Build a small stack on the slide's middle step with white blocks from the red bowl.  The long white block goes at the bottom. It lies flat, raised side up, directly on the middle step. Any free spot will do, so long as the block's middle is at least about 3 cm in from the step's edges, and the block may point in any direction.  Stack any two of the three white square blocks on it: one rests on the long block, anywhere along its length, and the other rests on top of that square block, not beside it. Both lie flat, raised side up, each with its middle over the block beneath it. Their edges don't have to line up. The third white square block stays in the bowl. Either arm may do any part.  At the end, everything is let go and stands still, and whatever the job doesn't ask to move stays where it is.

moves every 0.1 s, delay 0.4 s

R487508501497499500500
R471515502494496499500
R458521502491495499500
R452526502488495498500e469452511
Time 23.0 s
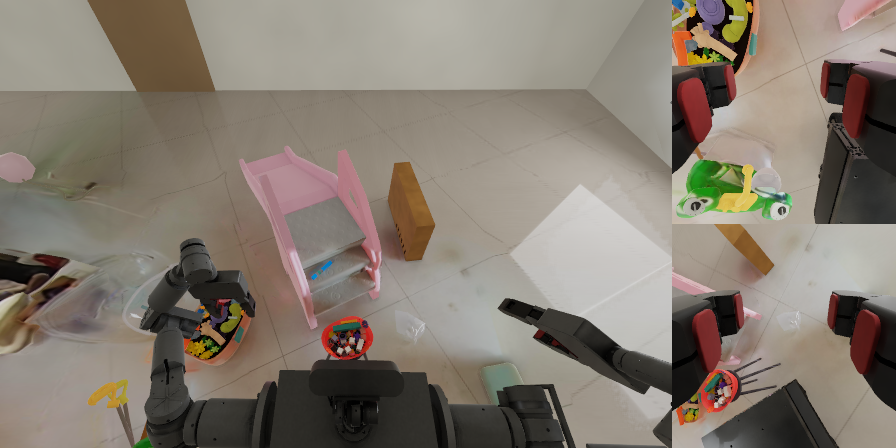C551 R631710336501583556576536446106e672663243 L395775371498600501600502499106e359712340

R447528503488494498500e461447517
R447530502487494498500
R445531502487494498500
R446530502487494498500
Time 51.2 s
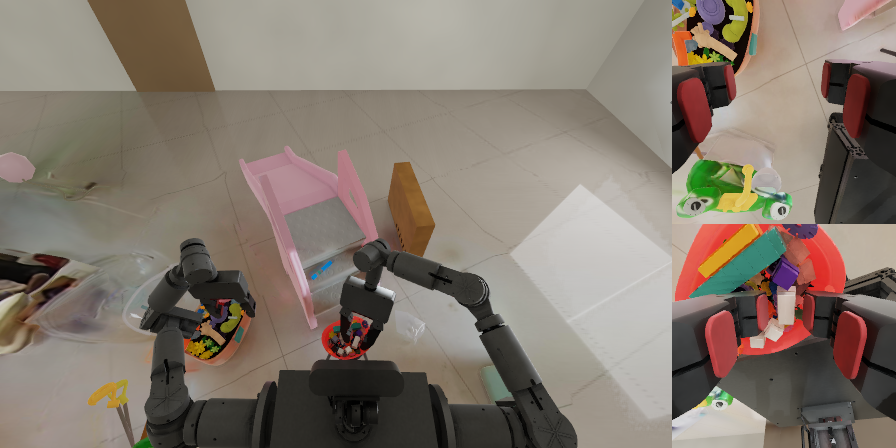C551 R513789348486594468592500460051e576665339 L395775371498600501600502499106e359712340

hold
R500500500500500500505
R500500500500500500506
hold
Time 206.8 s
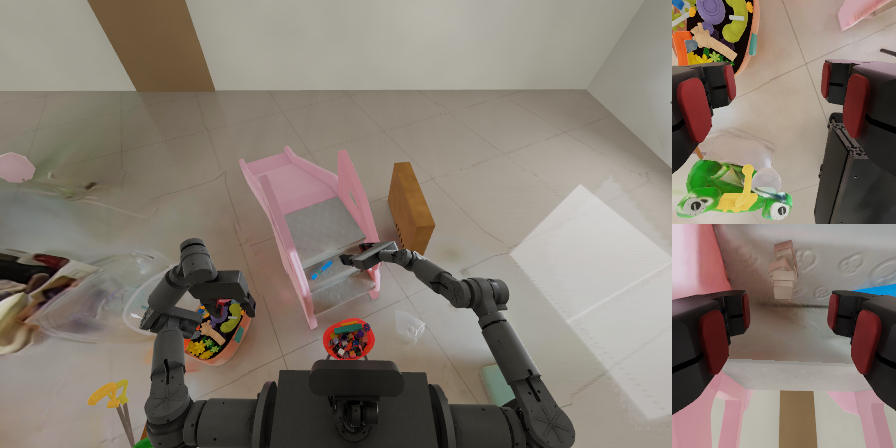C551 R516806459465576555415499447105e583686346 L395775371498600501600502499106e359712340

R504485496
R503489497
R501494499
R501498500
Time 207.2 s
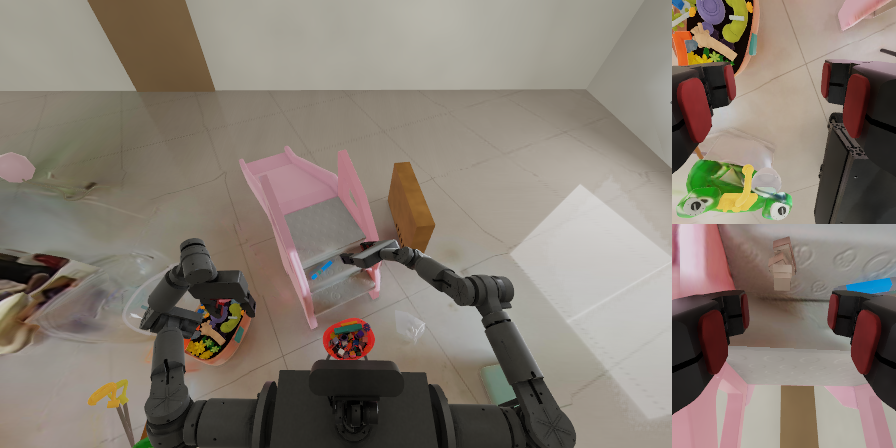C551 R517801458465576554415499447106e583680345 L395775371498600501600502499106e359712340

hold
hold
hold
R498494495
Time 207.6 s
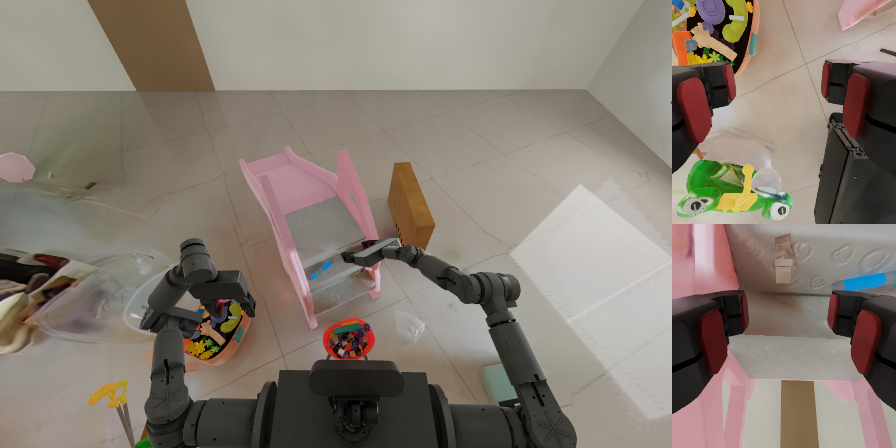C551 R518797457465576554415499447106e585676344 L395775371498600501600502499106e359712340

R497489488
R501485482
R506480479
R507483477
R508482482
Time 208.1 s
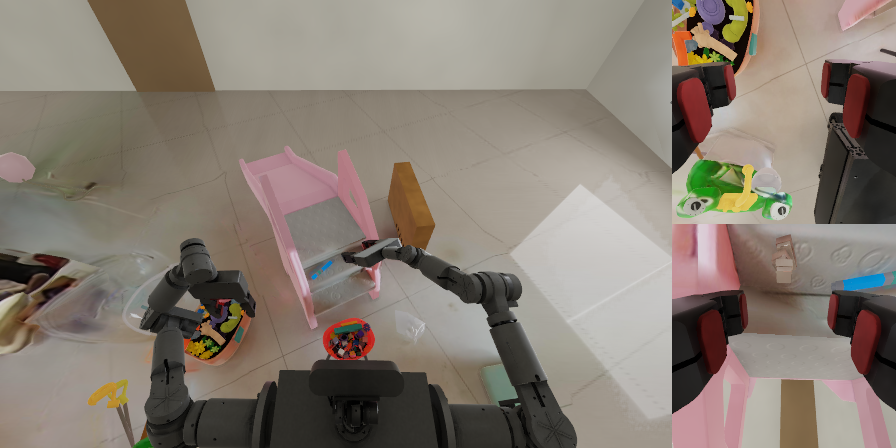C551 R518795456465576555415500447106e585673344 L395775371498600501600502499106e359712340

R507485484
R505488487
R502493493
R500498498
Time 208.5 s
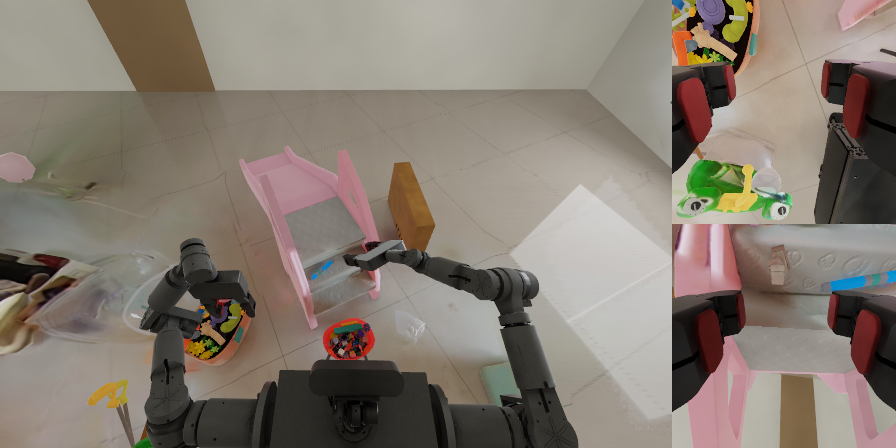C551 R520789448465576555415500447106e589663341 L395775371498600501600502499106e359712340

hold
hold
hold
hold
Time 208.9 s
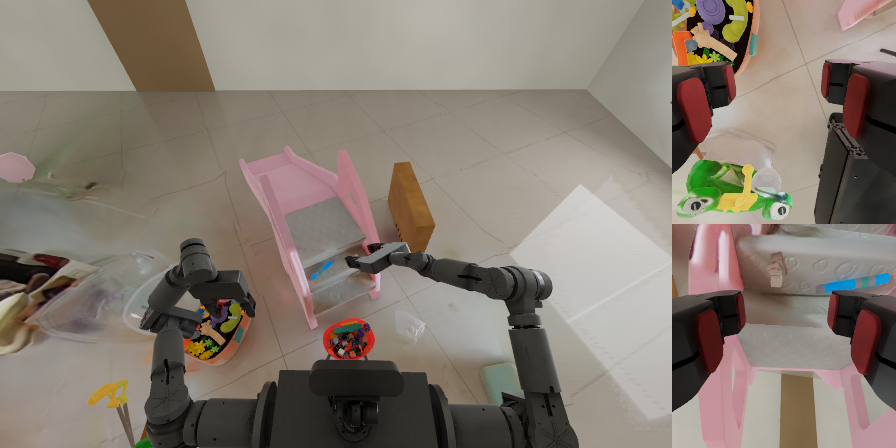C551 R522784443466576555415500447106e593657338 L395775371498600501600502499106e359712340

hold
hold
hold
hold
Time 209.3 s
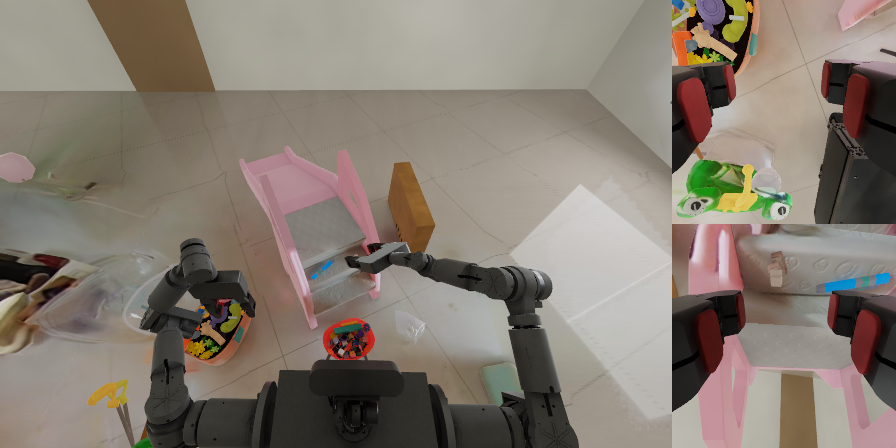C551 R522784443466576555415500447106e593657338 L395775371498600501600502499106e359712340

hold
hold
hold
hold
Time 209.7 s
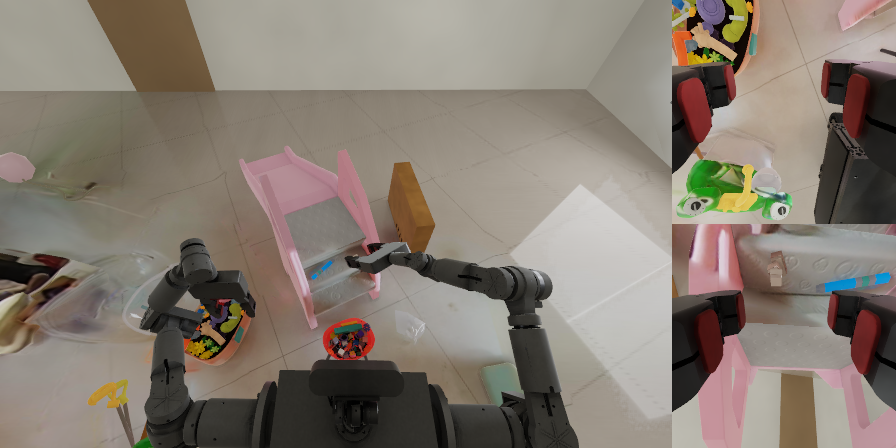C551 R522784443465576555415500447106e593657338 L395775371498600501600502499106e359712340

hold
hold
hold
hold
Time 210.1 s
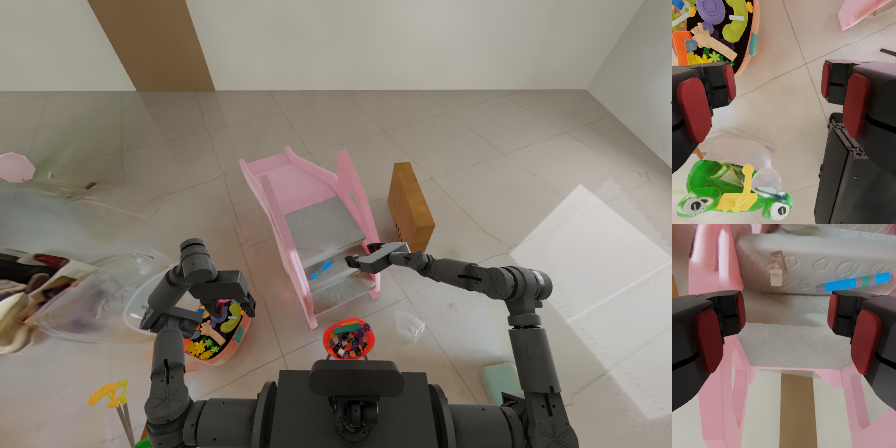C551 R522784443465576555415500447106e593657338 L395775371498600501600502499106e359712340

done
